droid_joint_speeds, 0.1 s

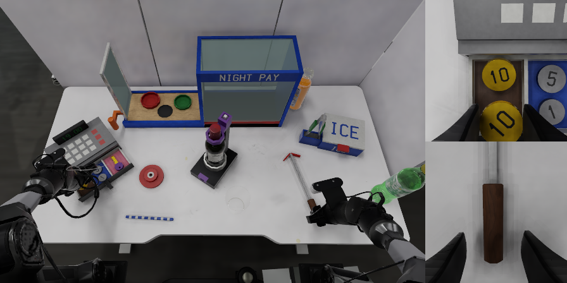R joints -9 75 -20 8 29 -32, 187 -320 49, 23 7 -97, 26 -97 -1, 46. L joints 16 88 -36 18 24 -39, 265 419 64, 26 22 -94, 65 -76 0, 35. Camera -4 -9 855, 47 2 -88, 2 -100 -1

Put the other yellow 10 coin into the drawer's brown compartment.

[0.00, 0.00, 0.00, 0.00, 0.00, 0.00, 0.54, -0.02, 0.24, 0.12, 0.38, -0.32, -0.41, 0.70]
